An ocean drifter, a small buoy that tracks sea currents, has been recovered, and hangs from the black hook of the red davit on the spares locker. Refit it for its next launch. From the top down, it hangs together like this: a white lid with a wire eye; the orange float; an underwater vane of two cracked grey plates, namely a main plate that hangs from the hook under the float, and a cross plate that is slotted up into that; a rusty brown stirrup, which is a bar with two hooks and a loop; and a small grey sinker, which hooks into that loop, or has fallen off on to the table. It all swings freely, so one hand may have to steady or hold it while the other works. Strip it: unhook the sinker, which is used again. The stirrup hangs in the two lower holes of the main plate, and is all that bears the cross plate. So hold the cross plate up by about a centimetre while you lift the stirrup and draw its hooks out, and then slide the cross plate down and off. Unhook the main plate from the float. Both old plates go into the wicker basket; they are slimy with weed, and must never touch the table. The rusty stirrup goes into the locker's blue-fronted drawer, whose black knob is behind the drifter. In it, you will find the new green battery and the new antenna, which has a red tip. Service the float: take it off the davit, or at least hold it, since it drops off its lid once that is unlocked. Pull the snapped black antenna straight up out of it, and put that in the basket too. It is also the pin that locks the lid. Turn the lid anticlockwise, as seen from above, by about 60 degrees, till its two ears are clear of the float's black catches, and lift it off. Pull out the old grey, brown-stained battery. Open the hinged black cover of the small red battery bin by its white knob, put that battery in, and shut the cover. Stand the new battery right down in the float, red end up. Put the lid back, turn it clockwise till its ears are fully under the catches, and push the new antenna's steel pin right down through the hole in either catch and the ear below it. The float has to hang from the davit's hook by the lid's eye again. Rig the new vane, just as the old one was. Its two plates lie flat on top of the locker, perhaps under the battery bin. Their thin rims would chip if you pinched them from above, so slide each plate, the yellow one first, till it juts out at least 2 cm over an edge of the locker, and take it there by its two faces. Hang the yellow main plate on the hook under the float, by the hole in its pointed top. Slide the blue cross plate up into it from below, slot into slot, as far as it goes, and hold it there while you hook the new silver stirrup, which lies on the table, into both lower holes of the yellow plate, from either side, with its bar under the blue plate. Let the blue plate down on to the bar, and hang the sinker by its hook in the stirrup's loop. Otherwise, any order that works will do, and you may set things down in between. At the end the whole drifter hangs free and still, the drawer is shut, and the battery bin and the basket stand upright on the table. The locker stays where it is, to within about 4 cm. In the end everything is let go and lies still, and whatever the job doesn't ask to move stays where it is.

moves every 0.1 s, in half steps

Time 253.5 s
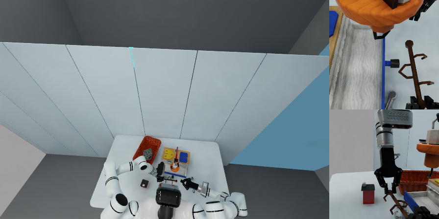C547 R540801323411522540541499591003e614732272 L506811332542590493482501402018e422722319

R494526487496508499500 L520480537498508500490
R487520496495514497500 L521488541500504500490
R481520505495520495500 L521494553
R480524501491524495500 L527492569500504498490
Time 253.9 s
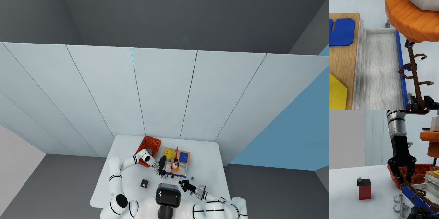C547 R537806323417526549551499586003e613734266 L509809343542590492478501403018e429720324

R490516502493516497500 L520494535
R486516500493516497500 L520502537
R481524507495522495500 L519510554
R474524502493522495500 L524508561
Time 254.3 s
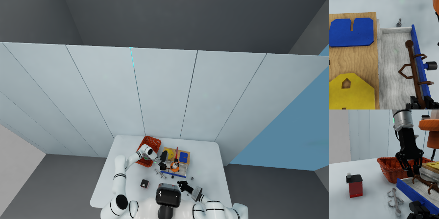C547 R534810324425532558561499579003e611736258 L512810354542590491477501403018e438720326

R470530503489528494500 L520520527
R467534507489534494500 L513536506
R460538502487536494500 L506546499
R460538504489538494500 L506546501
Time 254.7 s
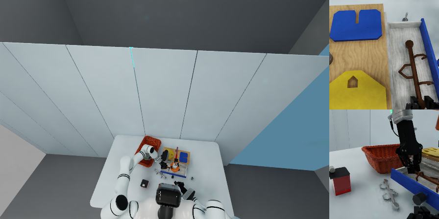C547 R529818326442541571577497564003e602741245 L513818357542590491476501403018e446723326

R472520502492524499500 L508526497498498500514
R486506498495510505500 L507508495498498500513
L504500499500502500511
hold
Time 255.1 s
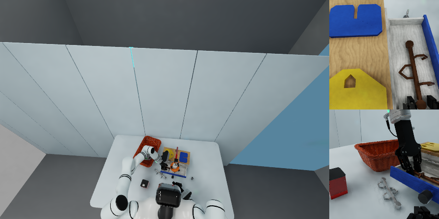C547 R526819326447542574581499558003e594744239 L514820357542590490477500403029e449724325

hold
L504498497
hold
L486472502
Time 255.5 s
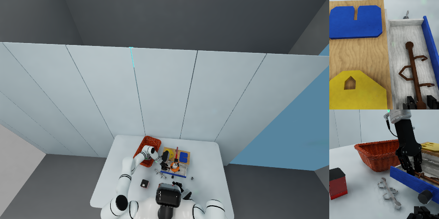C547 R526819326447542574581500558003e594744239 L515819356542590490476500403029e448724325

L473446506
L460436514
L470464513
L489462522502498500495
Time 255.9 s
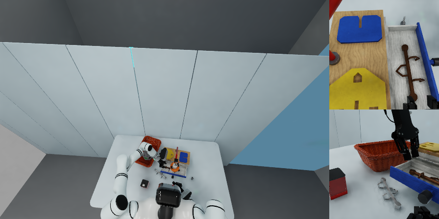C547 R526819326447542574581500558003e594744239 L510809358542590490476500403029e441719327

L502448528500498500495
L507440533
R488500512 L515456546508492497500
R476500526 L522468559513482492500
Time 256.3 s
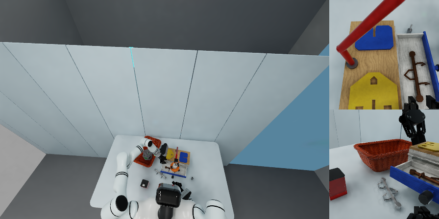C547 R525820327448543574582500558003e594745240 L513799365544590494481503402025e442714329

R479498522 L515482542511486494500
R493496521 L513492544511486492500
R504500526 L520496560515480492500
R503498522 L516496548511484492500
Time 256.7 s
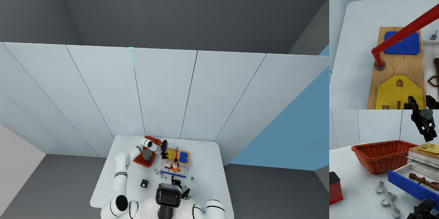C547 R524819332448542574582500558003e593746242 L516797375549587507493512401025e441715329

R505500532 L519496544511486492500
R510500549 L524496559515478490500
R509496545 L519496544513484492500
R507496543 L517498542511484494500
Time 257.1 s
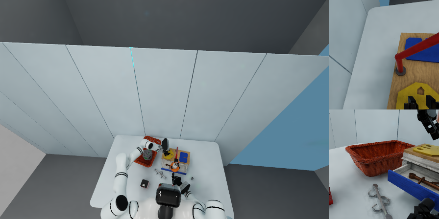C547 R526820339447543574581500558002e594748248 L521796385552582521507521402025e441716328

R508498551 L521498557515478492500
R509496543 L519496544513486494500
R507496541 L521496543513486492500
R510498551 L525494559515480490500
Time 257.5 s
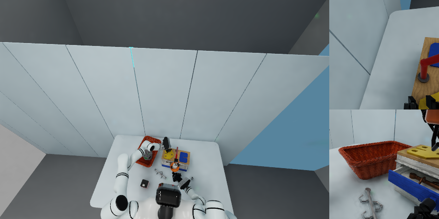C547 R527820347447543574582501558002e595748255 L524795396553577536522529407025e443718328

R511496543 L521496543511486494500
R507496533 L512498514506496499500
R509498529
R509498529
